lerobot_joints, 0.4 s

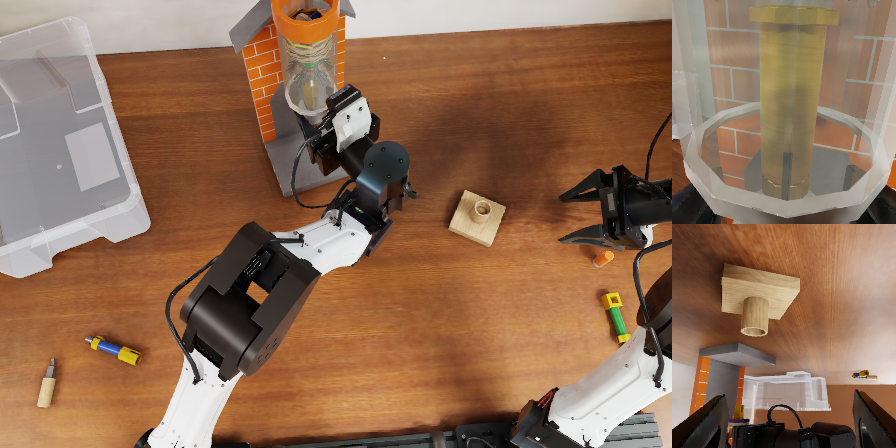R joints -37 113 88 -86 -41 56, 305 -338 134, 16 69 -71, -98 20 -3, 60. L joints -44 130 81 56 -75 3, 488 22 194, 84 54 1, 54 -84 6, 57. Camera 23 29 893, 37 -3 -93, -8 -100 0
{"right_j1.pos": -36.8, "right_j2.pos": 112.9, "right_j3.pos": 88.0, "right_j4.pos": -86.2, "right_j5.pos": -40.5, "right_j6.pos": 56.4, "right_grip.pos": 60, "left_j1.pos": -43.6, "left_j2.pos": 129.6, "left_j3.pos": 81.1, "left_j4.pos": 56.3, "left_j5.pos": -75.5, "left_j6.pos": 3.3, "left_grip.pos": 58}

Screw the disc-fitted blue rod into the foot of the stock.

{"right_j1.pos": -36.8, "right_j2.pos": 112.9, "right_j3.pos": 88.0, "right_j4.pos": -86.2, "right_j5.pos": -40.5, "right_j6.pos": 56.4, "right_grip.pos": 61, "left_j1.pos": -46.5, "left_j2.pos": 129.2, "left_j3.pos": 78.8, "left_j4.pos": 58.9, "left_j5.pos": -78.3, "left_j6.pos": 4.3, "left_grip.pos": 58}
